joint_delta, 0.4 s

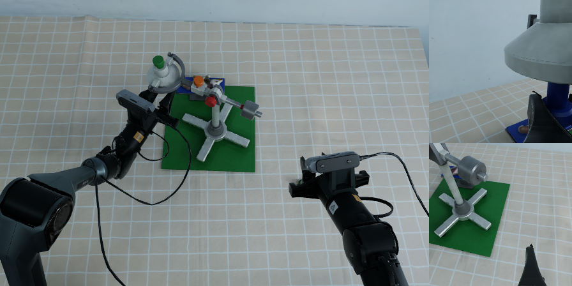R joints 12 54 -42 2 26 -1, 297 -241 231, 80 17 -58, 20 -98 0, 37. L joints -21 120 -59 10 -59 -6, 509 79 152, 88 -47 2, -47 -88 -2, 26. Camera 32 -47 927, 40 1 -92, 3 -100 0

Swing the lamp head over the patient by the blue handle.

R500500500500500500501 L546609271757575301498
